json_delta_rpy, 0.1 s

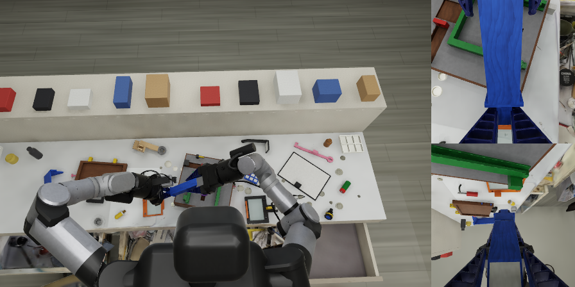R 353 61 180, -10 82 -57, -99 -11 1, 46. L 343 142 117, 7 -58 -81, -99 -12 1, 16. Camera -1 -26 1341, 42 -2 -91, -4 -100 1

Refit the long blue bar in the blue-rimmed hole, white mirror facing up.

{"right": {"rotation": {"roll": 0.1, "pitch": 0.1, "yaw": -0.1}, "grip": 0.03}, "left": {"grip": 0.00}}
